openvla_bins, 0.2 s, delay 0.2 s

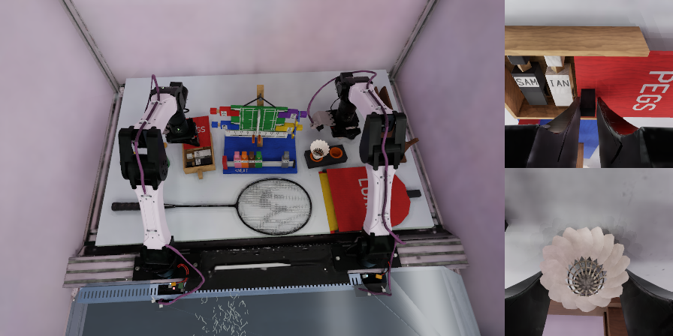R 359 -140 1154, 4 47 88, -15 -87 47, 62. L -206 -93 1102, 1 47 88, -15 -87 47, 14. Camera 978, -2 -47 -88

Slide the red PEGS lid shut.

128 128 128 128 128 128 183 129 121 127 133 128 127 0
